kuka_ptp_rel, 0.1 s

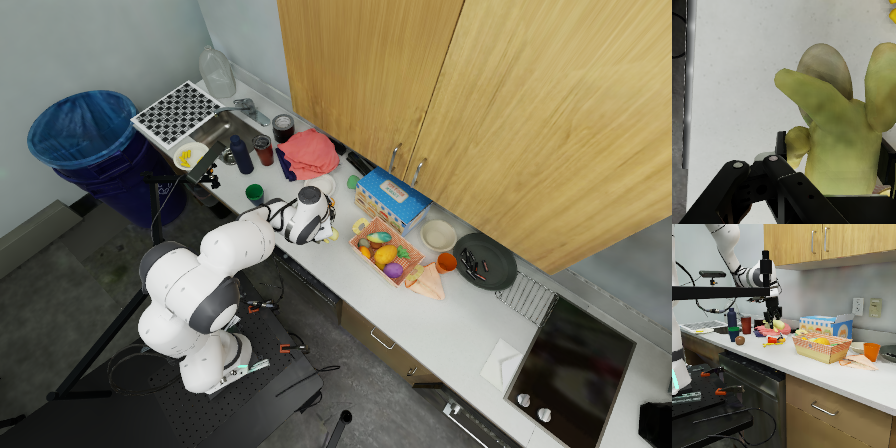R joints -22 6 34 -134 -7 148 86, 542 114 157, 15 4 -99, 92 36 16, 61. Camera 222 -325 1277, 30 35 -89, 77 -64 1

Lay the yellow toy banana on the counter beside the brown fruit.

PTP_REL {A1 0.61, A2 -0.88, A3 0.91, A4 -1.16, A5 0.82, A6 0.59, A7 0.29}
GRIP(20.8)
